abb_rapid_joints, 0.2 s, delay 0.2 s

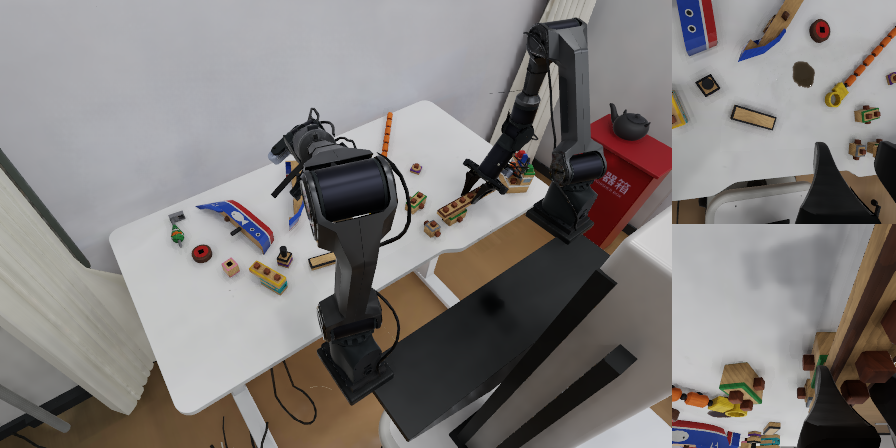R joints -21 128 -32 78 31 -10, 206 -279 62, 2 50 -86, -100 1 -2, 31. L joints -17 80 -48 -20 37 -13, 291 158 297, 31 -34 -89, 7 -92 38, 37. Camera -257 508 932, 53 -37 -77, -57 -82 0
T_ROB_R: MoveAbsJ [-21.5,128.3,-31.8,77.6,30.6,-10.2], vmax, fine, tool0;
T_ROB_R: g_MoveTo 31.3;
T_ROB_L: MoveAbsJ [-16.7,79.7,-48.2,-19.5,36.6,-13.1], vmax, fine, tool0;
T_ROB_L: g_MoveTo 36.7;

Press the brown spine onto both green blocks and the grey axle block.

T_ROB_R: g_MoveTo 0.0;
T_ROB_L: MoveAbsJ [-21.2,90.2,-55.2,-31.3,30.1,-18.1], vmax, fine, tool0;
T_ROB_L: g_MoveTo 36.0;
